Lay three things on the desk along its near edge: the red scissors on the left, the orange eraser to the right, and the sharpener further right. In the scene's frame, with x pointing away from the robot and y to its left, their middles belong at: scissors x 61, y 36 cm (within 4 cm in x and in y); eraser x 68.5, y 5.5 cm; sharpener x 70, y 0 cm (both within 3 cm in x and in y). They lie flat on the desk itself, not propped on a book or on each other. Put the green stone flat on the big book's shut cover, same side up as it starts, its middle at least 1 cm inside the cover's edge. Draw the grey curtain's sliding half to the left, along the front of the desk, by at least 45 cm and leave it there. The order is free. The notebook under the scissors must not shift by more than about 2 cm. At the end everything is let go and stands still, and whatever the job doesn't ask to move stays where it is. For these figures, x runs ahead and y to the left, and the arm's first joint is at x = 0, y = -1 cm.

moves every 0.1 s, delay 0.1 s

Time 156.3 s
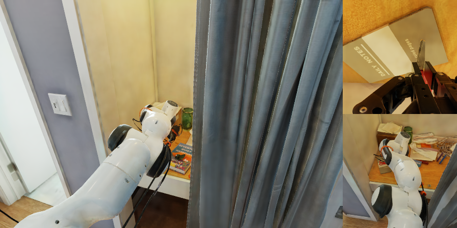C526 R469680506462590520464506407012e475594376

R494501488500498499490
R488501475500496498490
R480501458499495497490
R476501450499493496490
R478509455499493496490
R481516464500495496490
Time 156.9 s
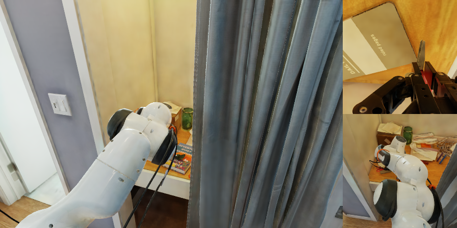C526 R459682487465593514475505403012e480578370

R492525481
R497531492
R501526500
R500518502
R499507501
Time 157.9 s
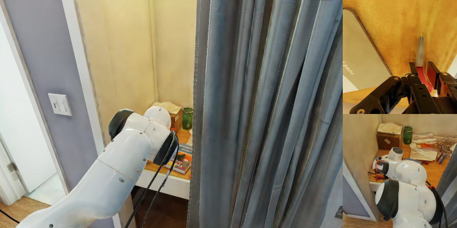C526 R458696482466593514477506403023e481578369

hold
hold
R502485498
R505470497
R512458485500499496519
R516458474500497493519
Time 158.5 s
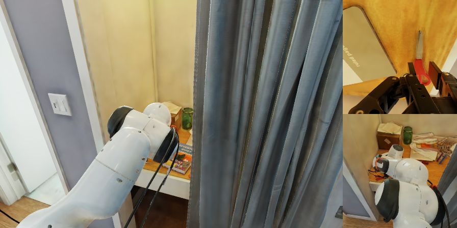C526 R459688481468594514477507403026e481572366

R520472457501494483516
R524481449501493476507
R524488443502493474500
R524488444502493475500
R528488444502493475500
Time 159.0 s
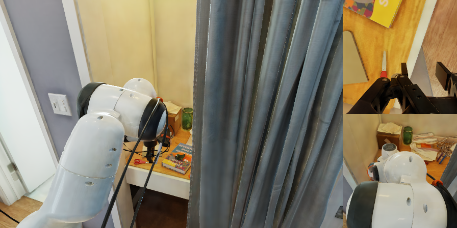C526 R472675458500599514494514401044e472547351

R527488445501493475500
R524487446502493475500
R526487446502492475500
R526487445502492475500
R526486445502492475500
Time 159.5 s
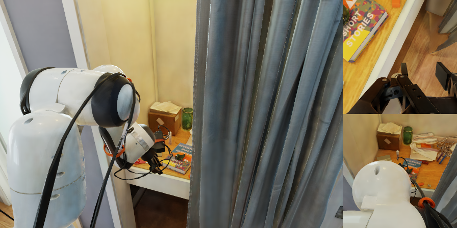C526 R487668430542589519516514402044e458532334

R526485447502492475500
R525486445502492475500
R525486445502492476500
R523486447502492476500
R519488455502493480500
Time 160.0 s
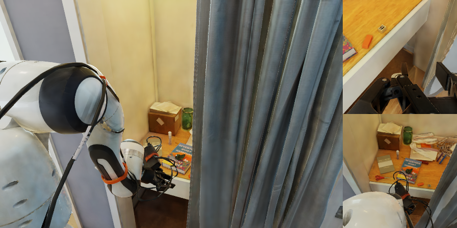C526 R504660399576557532536503407044e451525316

R515490464502494484500
R508495483501497492500
R502499495
R499500504
hold
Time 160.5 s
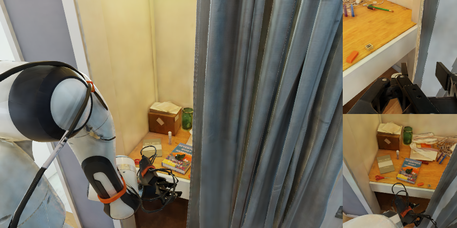C526 R508657391581545537541500409044e448524310

R499502498
R500501499
hold
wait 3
R513501504
R525501509
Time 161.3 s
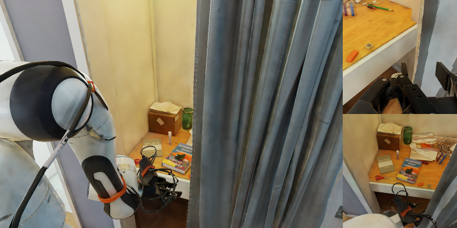C526 R509657390581545537541500409044e449524311

R531501511
R526501511
R520500508
R519501507
R518501506
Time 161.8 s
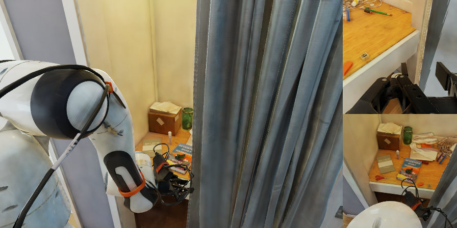C526 R523657395581545536541499409044e454526316

R517500506
R509500504501500500460
R502500502501500500460
R498500501500499500460
R499500500500499500470
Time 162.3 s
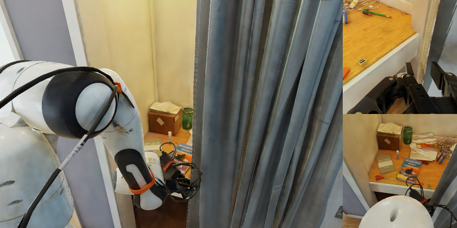C526 R527658397581546536541500409026e457526319

R500499500500500500480
R500499500500500500489
R499499501500500500491
R499499501500500500491
R491499504500500500491
R483499507
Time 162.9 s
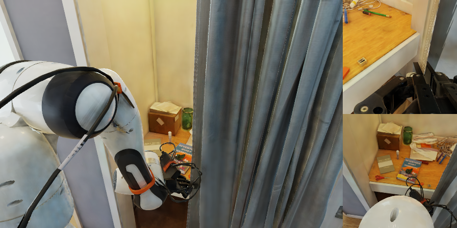C526 R527658397581546536541500409009e456526319

R466499513
R456499516
R447499519
R446499520
R447499520
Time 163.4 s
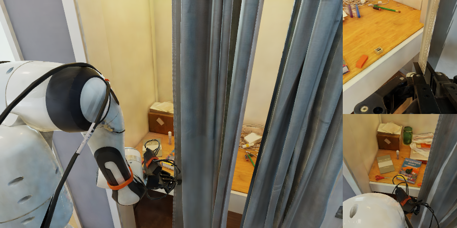C526 R507658403581546536541500409009e451526320

R448499519
R448499519
R447499520
R447499520
R447499520
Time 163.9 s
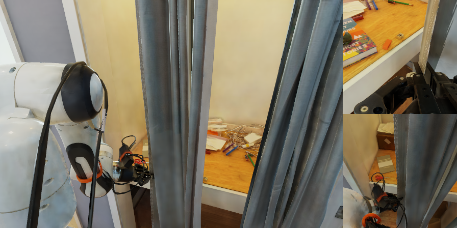C526 R480658412581546536541500409009e445528326

R448499520
R447499520
R447500521
R447500521
R447500521e481514523
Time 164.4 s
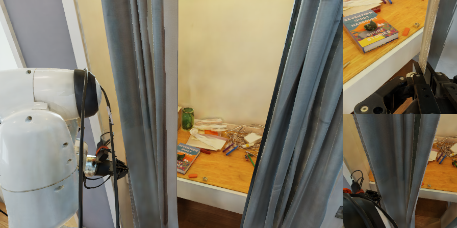C526 R452658421581546536541500409009e439533336

R448500521e479515522
R447500521
R448500521
R453500519
R457500518
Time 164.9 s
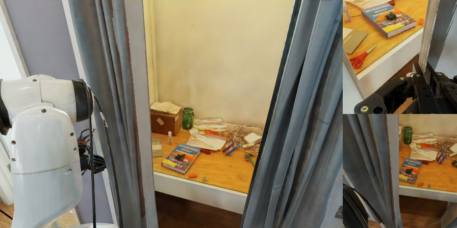C526 R425658430581546536541500409009e430540347

R471500513
R481500509
R493501505
R498501503
R500501503
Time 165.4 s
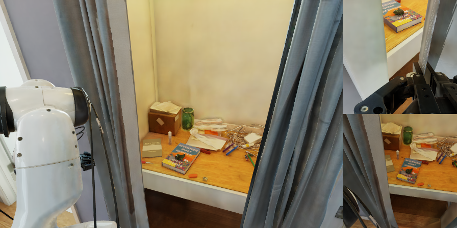C526 R414658434581546536540500409009e425546352

R500501503
R500501503
R500501503
R500501503
R500501503
R500501503
R500501503
R500501503
R500501503
R500501503
R500500503500499500537
R500500503500499500537
R500501502501499500535
R501501498500501500526
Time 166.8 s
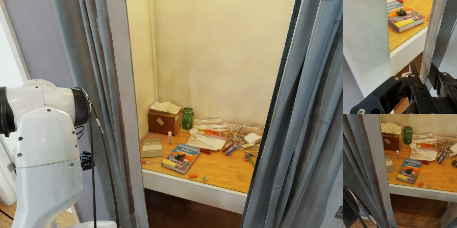C526 R414657435581545537542500409024e424546352

R488501494500501500516
R477500491500501500507
R469499489500500499517
R470500489500500499517
R485500494500501500515
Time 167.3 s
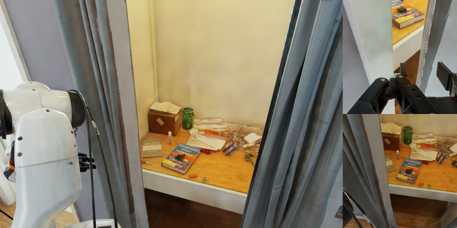C526 R403658431581545537542500409056e421548353

R497500498500501500506
R504500500
hold
hold
hold
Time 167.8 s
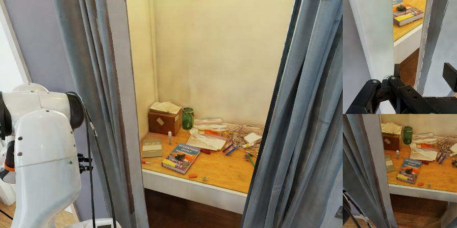C526 R402658431581545537541499409062e420549353

hold
hold
hold
hold
hold
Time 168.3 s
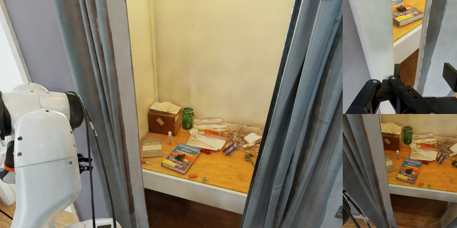C526 R402658431581545537541500409062e420549353

hold
hold
hold
hold
hold
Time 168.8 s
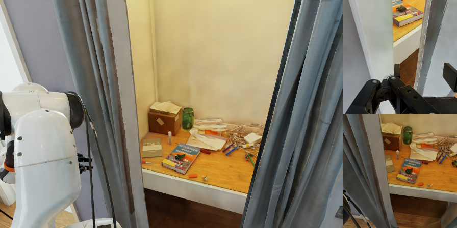C526 R402658431581545537541500409062e420549353

hold
hold
hold
hold
hold
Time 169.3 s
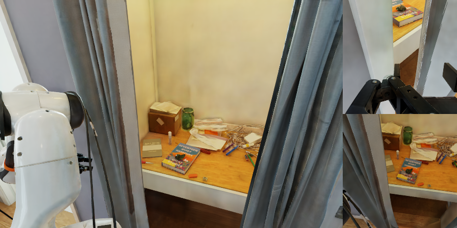C526 R402658431581545537541500409062e420549353

done
